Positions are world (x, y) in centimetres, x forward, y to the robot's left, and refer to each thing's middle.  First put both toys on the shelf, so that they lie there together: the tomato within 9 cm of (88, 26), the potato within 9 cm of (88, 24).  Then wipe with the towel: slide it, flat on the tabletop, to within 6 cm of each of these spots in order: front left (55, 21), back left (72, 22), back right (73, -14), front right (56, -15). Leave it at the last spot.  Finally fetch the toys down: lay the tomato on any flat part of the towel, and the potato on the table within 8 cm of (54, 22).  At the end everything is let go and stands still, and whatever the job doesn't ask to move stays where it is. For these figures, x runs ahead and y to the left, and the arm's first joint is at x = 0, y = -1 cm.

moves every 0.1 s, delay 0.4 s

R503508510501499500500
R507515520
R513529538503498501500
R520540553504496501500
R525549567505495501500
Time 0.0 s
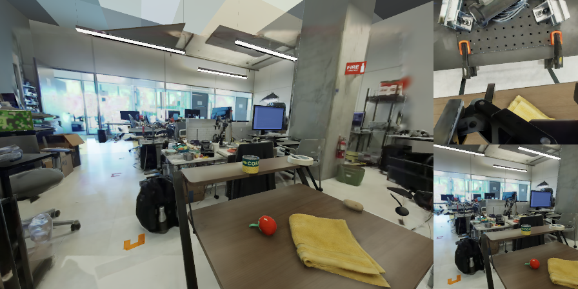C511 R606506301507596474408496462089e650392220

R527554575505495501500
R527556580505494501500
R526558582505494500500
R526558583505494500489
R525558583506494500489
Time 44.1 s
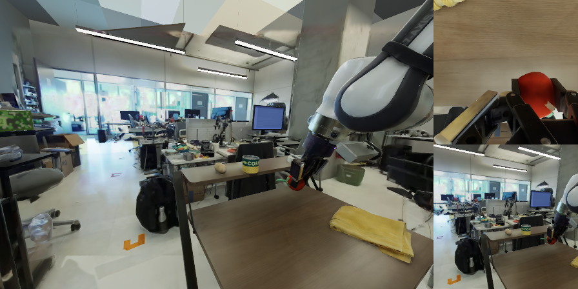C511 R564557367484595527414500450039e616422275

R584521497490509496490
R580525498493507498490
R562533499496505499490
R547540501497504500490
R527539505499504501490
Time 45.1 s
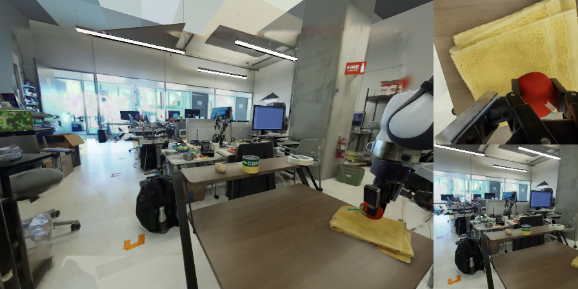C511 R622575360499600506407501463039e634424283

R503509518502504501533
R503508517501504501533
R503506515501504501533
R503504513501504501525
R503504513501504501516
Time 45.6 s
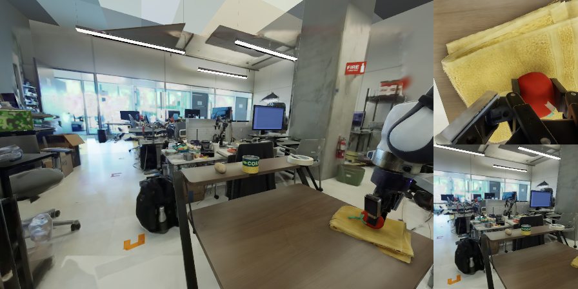C511 R623582359499600506407501462039e634427286

R503504513501504501506
R503504513501504501500
R503504513501504501500
R503505512501503501500
R503505509
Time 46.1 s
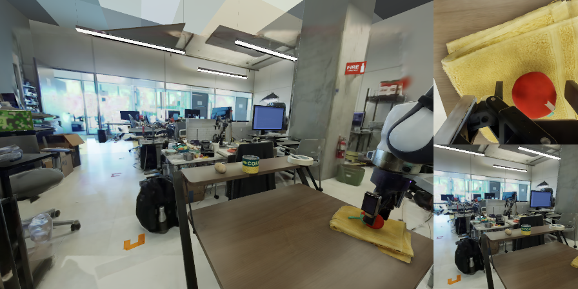C511 R623582359499600506407501462072e634428286

R503505506
R502503503
hold
hold
R499498499
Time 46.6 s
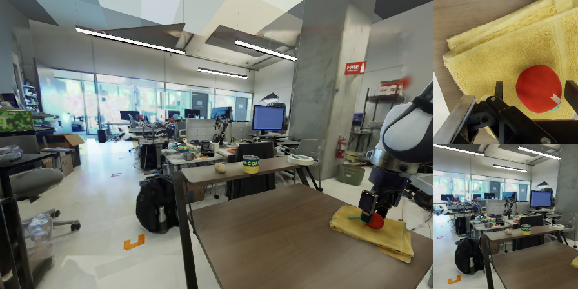C511 R623582362498600507406500465072e634429286

R500498499
R500498498
R500498498
R500498498
R500498498
R500498498
R500498498
R498485499
R496471499
R483454500501499500500
R471442498
R449445498503498501500
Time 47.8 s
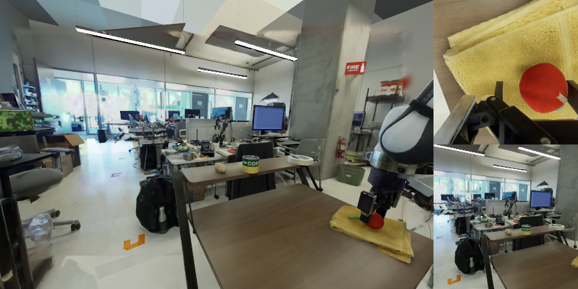C511 R624583363498600507406500466072e634430287

R432452498505498502500
R419463499506498503500
R413472500507498503500
R411477504508498503500
R410478511509498503500
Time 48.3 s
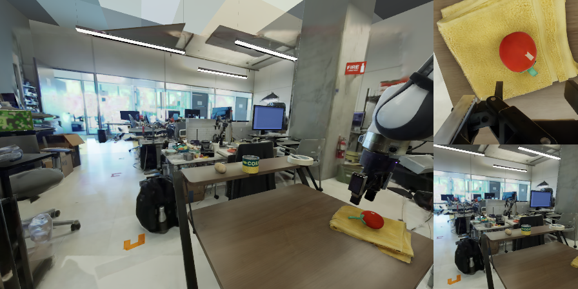C511 R613568366495599511407500463072e632422281

R411478515510498503494
R412478519510498503494
R413481522511498502492
R412483523511497502500
R411486525512497502494
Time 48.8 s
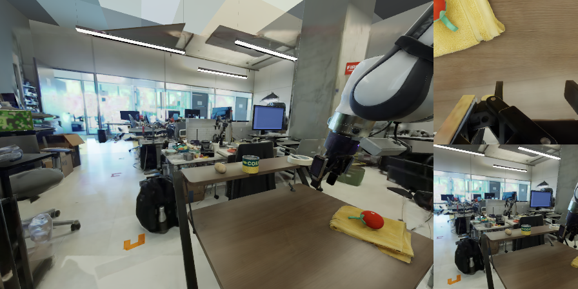C511 R582557365489598518409498458072e622418274

R409487526512497502500
R410490533512498503500
R410493540512498503500
R421500548511498502500
R432506554509498501500
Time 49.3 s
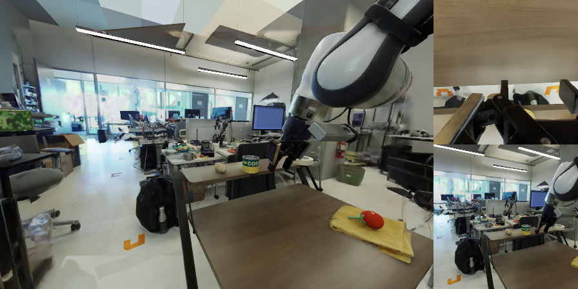C511 R548546367482594528412497453062e610421269

R451511550507499499500
R465513545505501499500
R479512532503501498500
R487510522502502498500
R494507515
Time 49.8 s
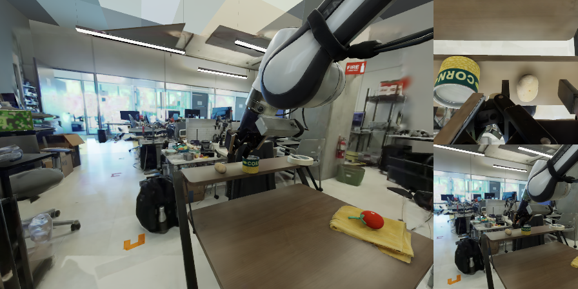C511 R514540377474588539415498448060e598434270

R498505511
R500505509
R501505507
R501506506
R500505504
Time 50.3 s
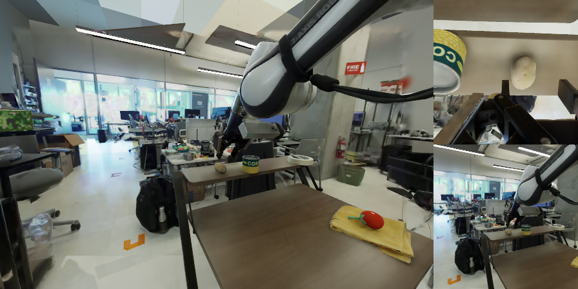C511 R507542384474587541415499448060e594446274

R500503503
hold
hold
R500498499
R500498498
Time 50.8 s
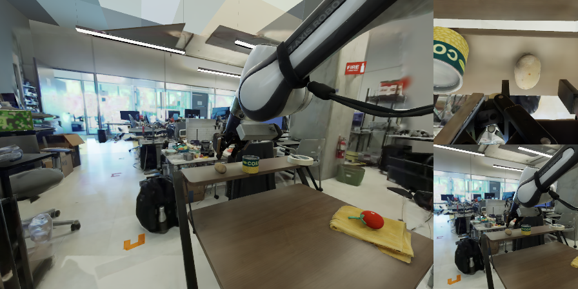C511 R507543386476587542414501449060e593448275

R501499498
R501500498
R501500498
R501500498
R501500498
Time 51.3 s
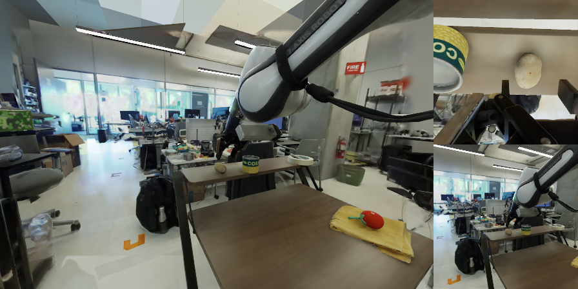C511 R507543387476587542414501449060e593450275

R501500498
R498509503
R495519509
R491528515
R487534521
R486532521
R485527520
R486519517501499503500
R487512514501500503500
R489507511501500503500
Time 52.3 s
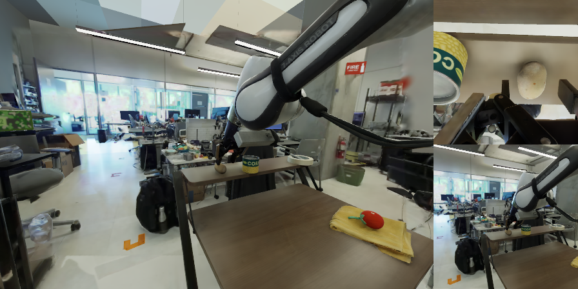C511 R506549388478588541414502449060e592455277

R491504508
R492503506500500503460
R493502504500500503460
R495501502500500502460
R497499500500500502460
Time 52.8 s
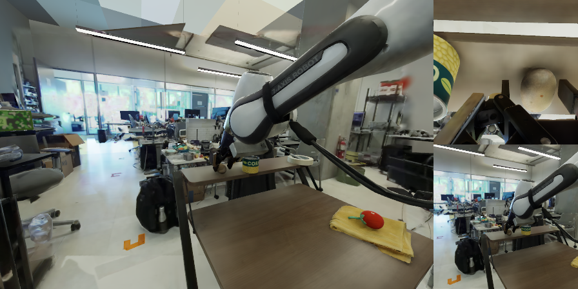C511 R504556392478588542414502449060e592467279

R497499499500500502463
R497499499500500502472
R497499499500500502472
R497499499500500502472
R497499499
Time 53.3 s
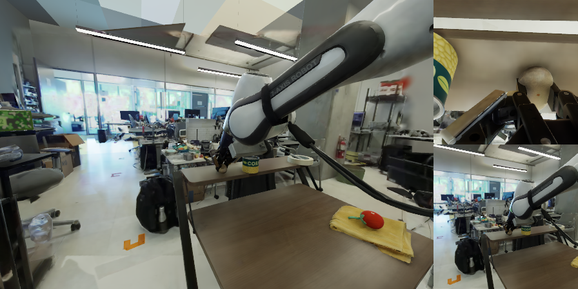C511 R504556393477588542414502449028e592469279

R497499499
R498499500
hold
hold
hold
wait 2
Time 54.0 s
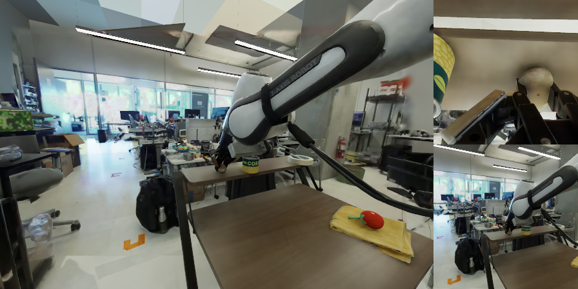C511 R503556393477587543414502449028e592469279

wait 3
R503489492
R507479486
R515469469497499498490
R522463453494498496490
R530473433491497494490
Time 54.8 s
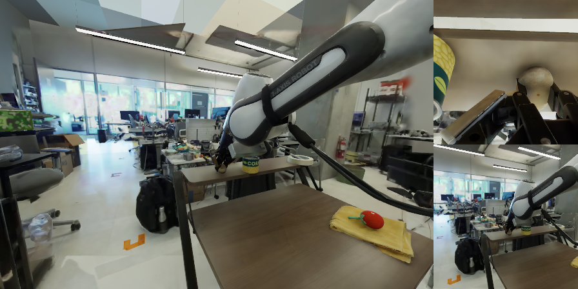C511 R503556393476587543414501449028e592469280

R537485419488496492490
R543507411486495490490
R547524410486495490490
R548537413486495489490
R547543419487495490490
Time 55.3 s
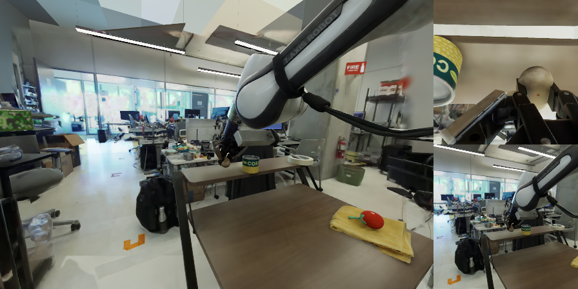C511 R507547383476589539414500449028e593450275

R544545424488495490490
R541544428488495491490
R537545435489496492490
R532547442490496493490
R524546459494497495490
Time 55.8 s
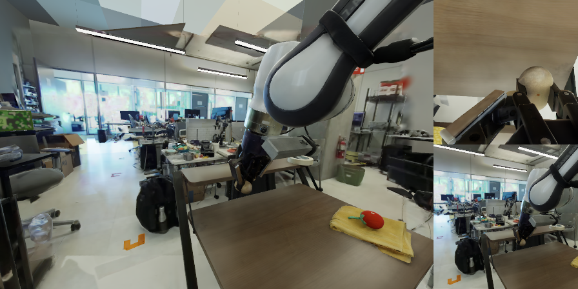C511 R521558352486597520417500444028e597432268

R517545473497498498490
R509538489
R504534499
R500526505
R498520509
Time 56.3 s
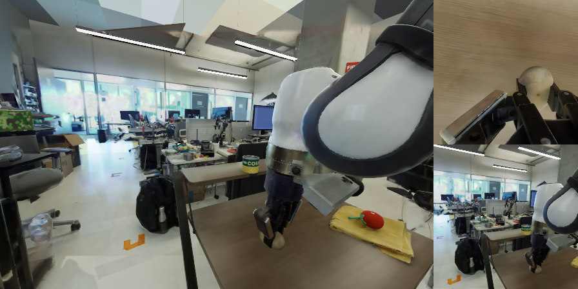C511 R534576327496600506420500440028e597430266

R496514510
R495511511
R495509512501501500540
R495508512501501500540
R496506511502501500540
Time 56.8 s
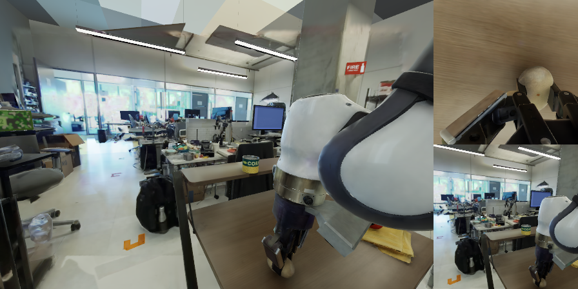C511 R538586322496600505421500439028e595434268

R497504510502501500531
R497504510502501500522
R498505510501501500513
R498505510
R498505510
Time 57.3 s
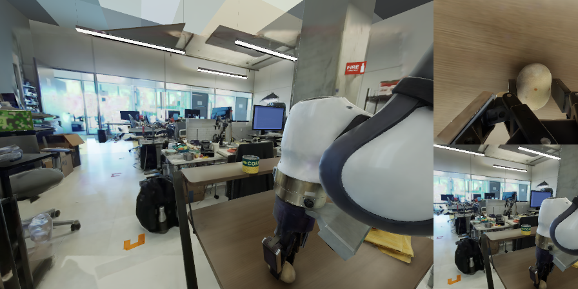C511 R538586322496600505421500439050e595435268

R498505510
R498505510
R498505510
R498505509
R498504507
R499503504
R499501502
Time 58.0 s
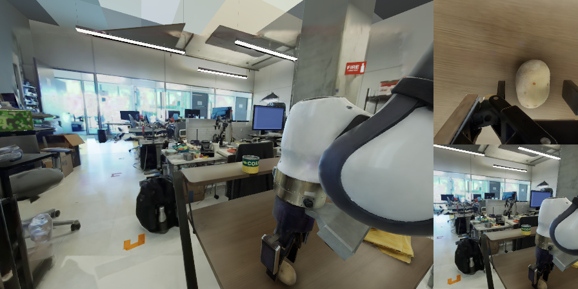C511 R537586322496600505421500439068e595435268

hold
hold
R500498498
R501498498
R501499499
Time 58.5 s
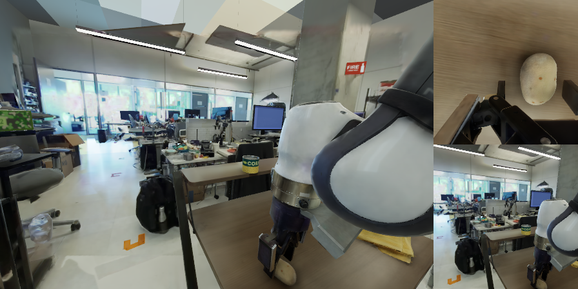C511 R537588324496600506420500440068e594437269

R502499499
R502499499
R502499499
R501499499
R501499498
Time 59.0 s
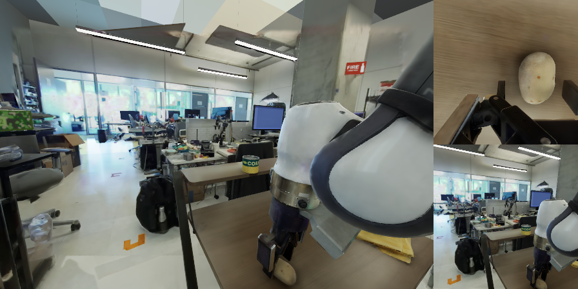C511 R536588324496600506420500440068e594437268

R501486498500500500510
R502473497500500500510
R502456496500500500518
R504443494499500499511
R506445492499500499508
R508453491
R509470491
R509485491
R508495493
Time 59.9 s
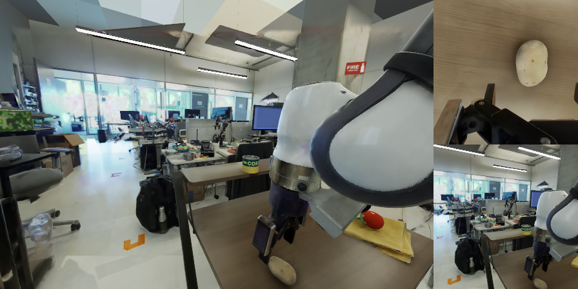C511 R535580325495600507420500440089e596432267

R507499494
R506499496
R505498497
R503497498
R502496498
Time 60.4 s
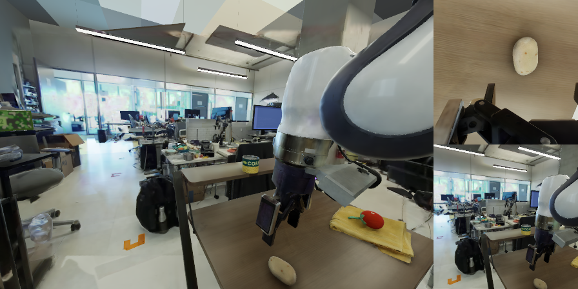C511 R536569324495600506420500440089e600424263

R501497499
R501498499
hold
hold
hold
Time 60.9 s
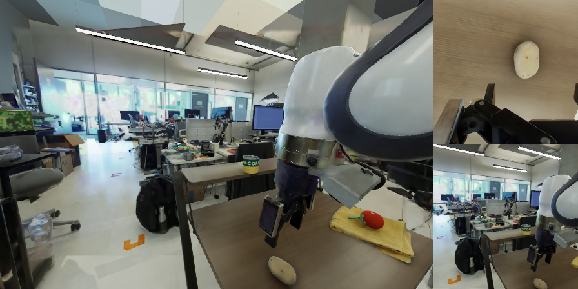C511 R537569323496600506420500440089e600423263

hold
hold
hold
hold
hold
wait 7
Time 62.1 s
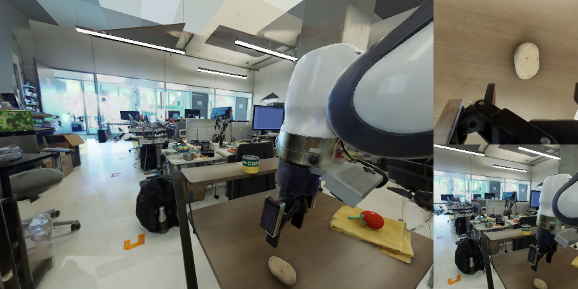C511 R537568323496600506420500440089e600423262

done
